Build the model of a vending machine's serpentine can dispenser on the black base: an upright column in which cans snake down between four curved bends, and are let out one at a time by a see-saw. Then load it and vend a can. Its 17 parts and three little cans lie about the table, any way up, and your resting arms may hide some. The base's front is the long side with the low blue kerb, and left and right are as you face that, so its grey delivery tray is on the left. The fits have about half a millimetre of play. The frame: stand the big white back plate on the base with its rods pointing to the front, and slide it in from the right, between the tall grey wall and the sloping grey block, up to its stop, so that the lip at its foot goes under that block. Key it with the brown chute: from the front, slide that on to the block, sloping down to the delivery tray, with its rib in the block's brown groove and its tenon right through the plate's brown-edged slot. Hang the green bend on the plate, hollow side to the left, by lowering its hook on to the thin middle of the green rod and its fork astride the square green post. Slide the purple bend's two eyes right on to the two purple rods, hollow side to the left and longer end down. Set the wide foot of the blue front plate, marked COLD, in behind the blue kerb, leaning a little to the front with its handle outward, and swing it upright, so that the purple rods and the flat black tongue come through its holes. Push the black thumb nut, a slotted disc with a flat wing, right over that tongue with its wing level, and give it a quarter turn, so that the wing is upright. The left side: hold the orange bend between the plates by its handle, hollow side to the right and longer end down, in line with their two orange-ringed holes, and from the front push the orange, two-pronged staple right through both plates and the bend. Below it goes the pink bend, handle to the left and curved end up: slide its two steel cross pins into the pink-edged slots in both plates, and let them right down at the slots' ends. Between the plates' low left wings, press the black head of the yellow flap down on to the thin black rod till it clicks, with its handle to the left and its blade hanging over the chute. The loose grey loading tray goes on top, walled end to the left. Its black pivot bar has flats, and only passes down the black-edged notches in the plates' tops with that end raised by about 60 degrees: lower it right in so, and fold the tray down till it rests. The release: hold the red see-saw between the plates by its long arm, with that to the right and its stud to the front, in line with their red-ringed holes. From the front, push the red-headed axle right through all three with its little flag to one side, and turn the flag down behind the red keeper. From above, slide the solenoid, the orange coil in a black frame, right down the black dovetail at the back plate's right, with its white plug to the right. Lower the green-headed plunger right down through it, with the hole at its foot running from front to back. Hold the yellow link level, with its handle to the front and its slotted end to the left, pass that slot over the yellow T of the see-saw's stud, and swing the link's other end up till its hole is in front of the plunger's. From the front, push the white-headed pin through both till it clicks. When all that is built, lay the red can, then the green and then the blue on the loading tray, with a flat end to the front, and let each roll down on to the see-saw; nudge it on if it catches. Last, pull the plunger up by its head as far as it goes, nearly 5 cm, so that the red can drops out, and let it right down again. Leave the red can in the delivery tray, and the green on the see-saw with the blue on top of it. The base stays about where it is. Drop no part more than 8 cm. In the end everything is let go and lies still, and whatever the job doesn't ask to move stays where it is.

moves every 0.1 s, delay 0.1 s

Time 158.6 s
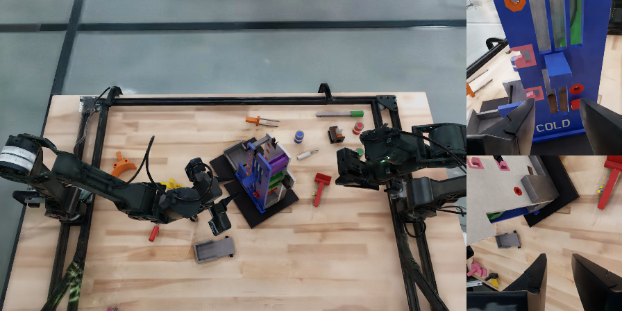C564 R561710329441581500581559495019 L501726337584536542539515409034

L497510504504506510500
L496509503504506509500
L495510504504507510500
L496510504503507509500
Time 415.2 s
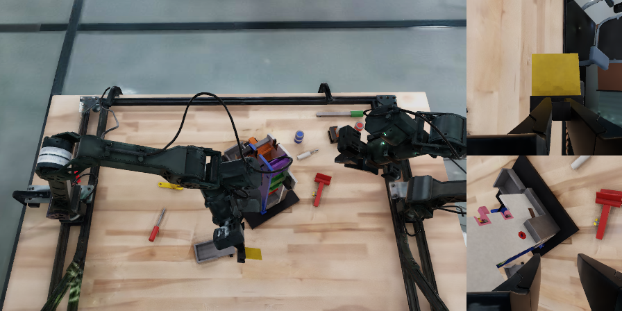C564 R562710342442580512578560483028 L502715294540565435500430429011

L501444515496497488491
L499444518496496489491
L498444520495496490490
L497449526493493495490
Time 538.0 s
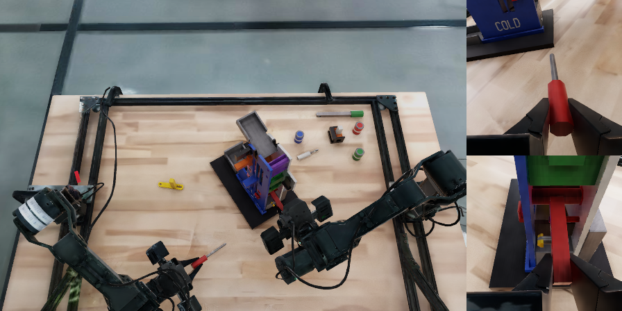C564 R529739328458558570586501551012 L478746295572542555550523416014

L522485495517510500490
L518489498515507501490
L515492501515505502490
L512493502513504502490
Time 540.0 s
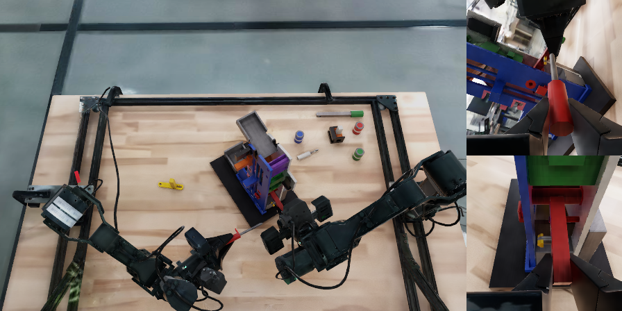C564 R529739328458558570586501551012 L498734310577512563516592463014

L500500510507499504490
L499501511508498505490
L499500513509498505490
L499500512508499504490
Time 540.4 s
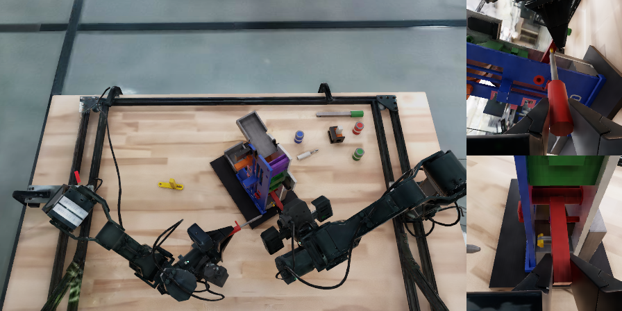C564 R529739328458558570586501551012 L498734314575509565511596474014

L499500507504499502490
L499500506504499503490
L499500507505499503490
L499500509505499503490
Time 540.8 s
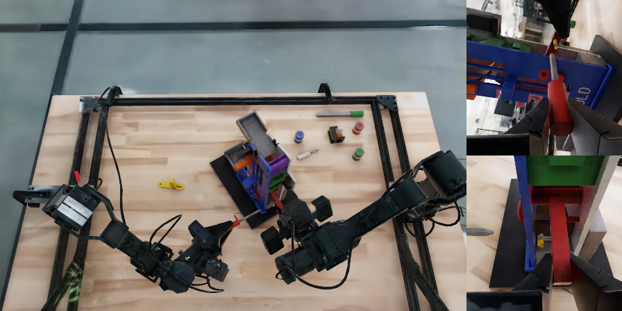C564 R529739328458558570586501551012 L497734318574507567507598481014

L499500508505499503490
L498500506504499503490
L498500506504499503490
L499500506504499503490
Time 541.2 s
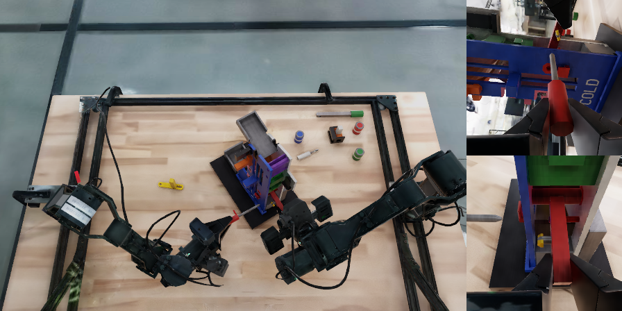C564 R529739328458558570586501551012 L496733321573506568503599488014

L500500505503499501490
L499500504503499502490
L499500505503499502490
L498500505503499502490
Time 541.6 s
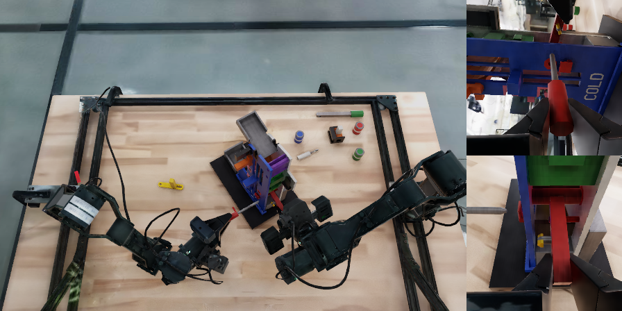C564 R529739328458558570586501551012 L496733323572505570501600492014

L498500505503499502490
L498500505503499502490
L499500505503499502490
L499500505503499502490
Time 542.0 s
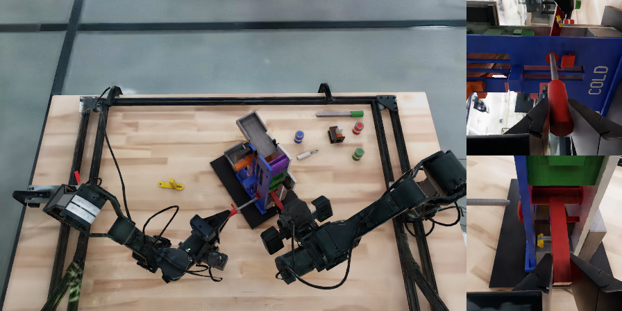C564 R529739328458558570586501551012 L495733325571504571499600496014

L499500505503499502490
L499500504
hold
hold
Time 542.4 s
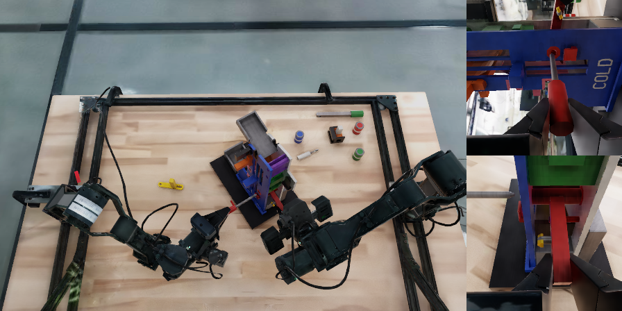C564 R529739328458558570586501551012 L495733326570503572496600500014

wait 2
R500500501 L501501502
L502502503
L502502503500501499490
L503501502
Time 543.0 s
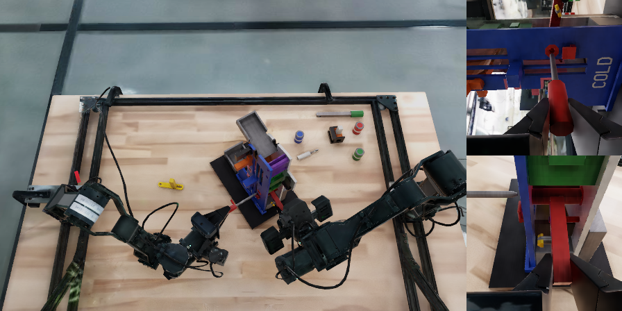C564 R529740328458558570586500552012 L495733327569503572496600500014

L503501504
L502501503
L503501502
L504500502
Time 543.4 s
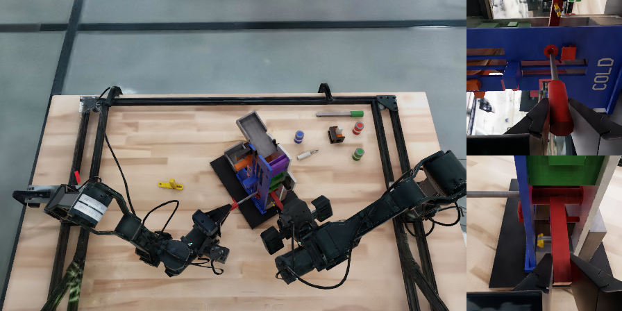C564 R529739328458558570586500552012 L496734329570502571497600500014

L503499501
L503500501
L504500502
L503499501
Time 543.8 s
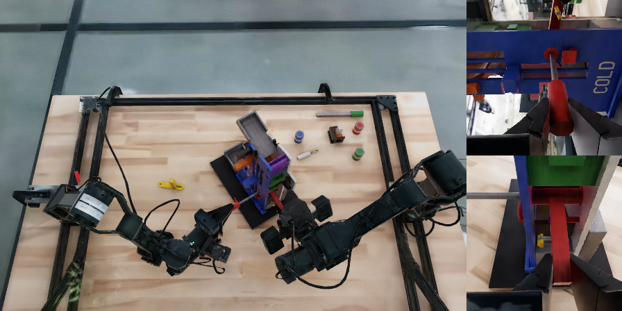C564 R529739328458558570586501552012 L497733329570502571497600500014

L503500502
L504500502
L503500502
L503500502500500499490
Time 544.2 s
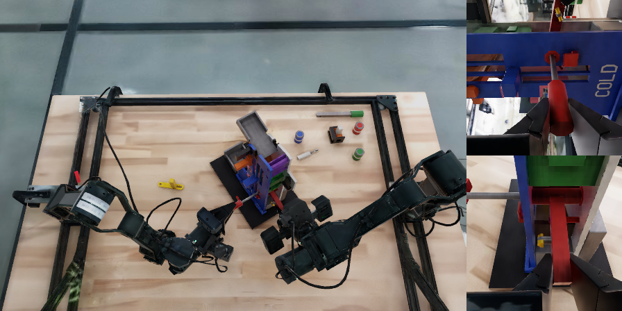C564 R529739328458558570586501552012 L499733330571502571497600500014

L504500502
L504500502
L504500503
L504500503
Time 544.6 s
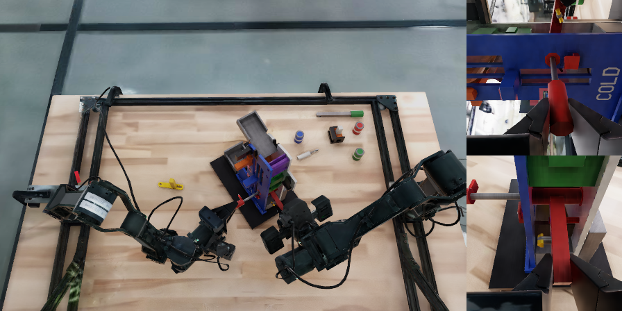C564 R529739328458557570586501551012 L500733330571502571498600499014

L505499502
L505500502
L504500502
L504500503
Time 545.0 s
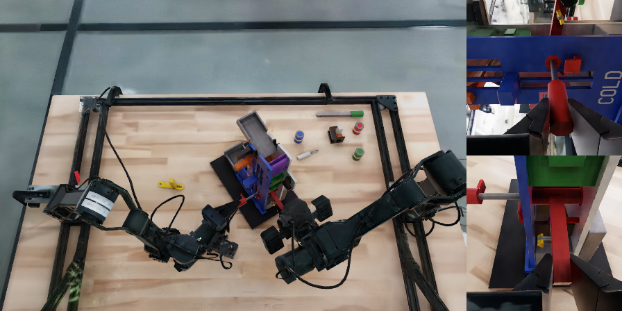C564 R529739328458557570586501552012 L502733331571502571498600499014

L505500503
L505499503
L504499502
L504500503
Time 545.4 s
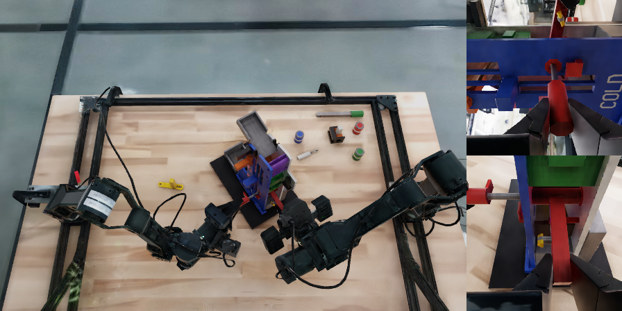C564 R529739328458557570586501552012 L503733332571502571498600499014

L505500503
L505499503
L504500503
L504500503
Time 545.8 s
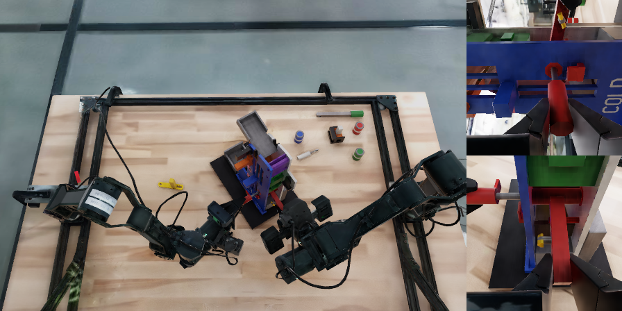C564 R529739328458557570586501552012 L505733333571502571498600499014

L505499502
L505500503
L504500503
L504500502
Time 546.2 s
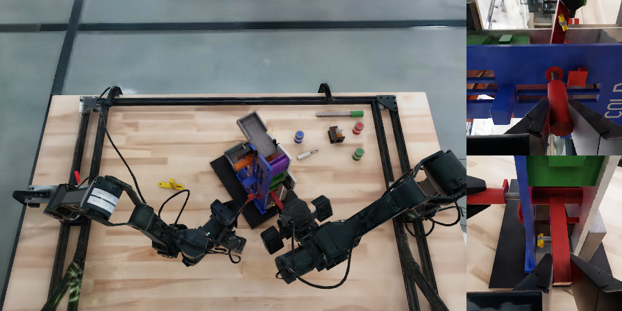C564 R529739328458557570586501552012 L507733334571502571498600499014

L504499503
L504500503
L504500502
L504500503
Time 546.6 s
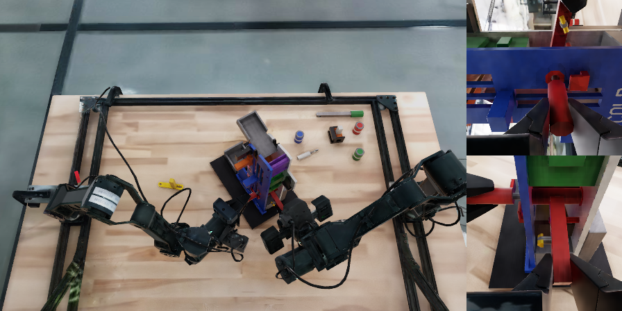C564 R529739328458557570586501552012 L508733335571502571498600499014

L504500502
L503500503
L503499502
L504499503
